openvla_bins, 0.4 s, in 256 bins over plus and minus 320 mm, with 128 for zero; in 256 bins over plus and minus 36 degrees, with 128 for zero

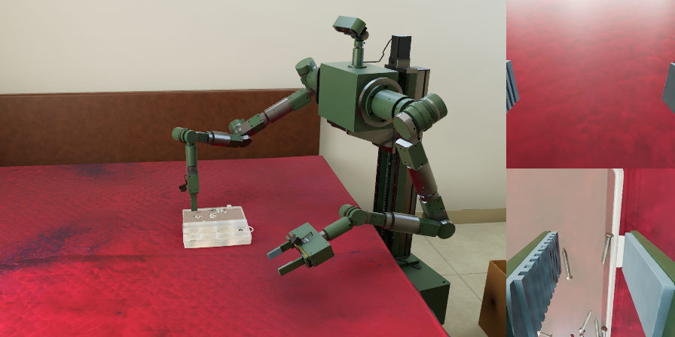R -237 150 2056, 1 96 27, -15 -26 95, 36. L 72 279 1518, -87 46 -16, -33 -33 88, 86. Camera 874, 0 -94 -34

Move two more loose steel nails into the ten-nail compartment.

125 127 129 128 128 128 111 128 128 128 128 128 128 255
